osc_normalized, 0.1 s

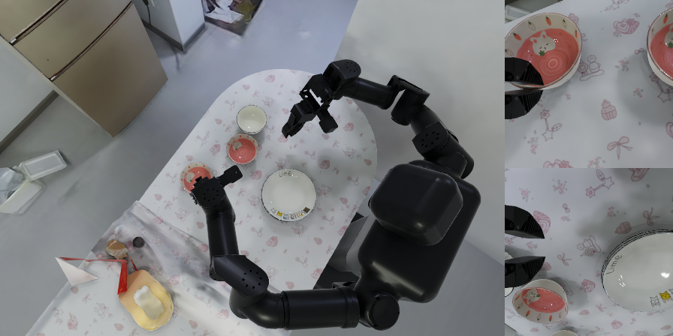R 442 -174 103, 16 46 -87, 44 76 48, 23. L 587 179 66, 27 -7 -96, -87 40 -28, 6. Camera 285 313 1278, 16 -24 -96, -84 -55 0

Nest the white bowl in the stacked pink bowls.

[0.081, -0.040, -0.005, -0.062, -0.020, -0.001, 0.39, 0.003, -0.001, 0.052, 0.000, 0.000, 0.000, 1.00]
